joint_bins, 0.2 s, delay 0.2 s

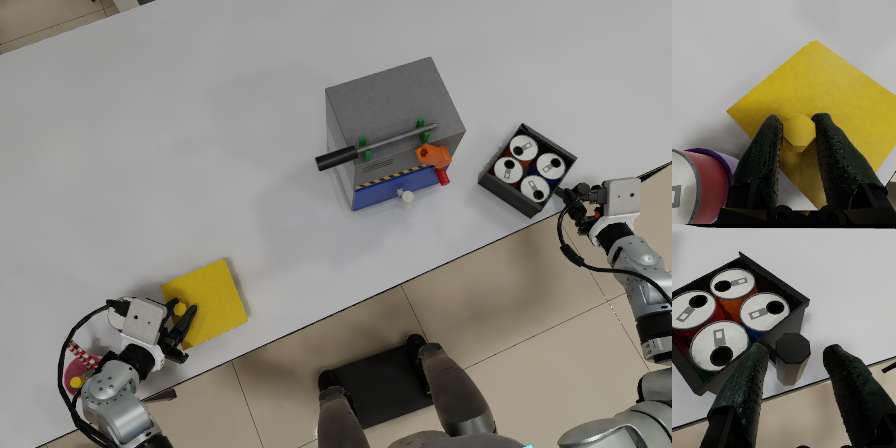R joints 3 -57 -3 23 59 18 8, 319 -417 74, 84 -19 -50, -21 -98 0, 40. L joints -32 64 -12 37 -22 17 -64, 352 281 77, 59 -50 -63, -65 -76 0, 20. Camera 175 81 869, 28 -10 -96, -33 -94 0

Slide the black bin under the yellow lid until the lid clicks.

128 128 128 128 128 128 128 138 128 128 128 128 128 128 128 0
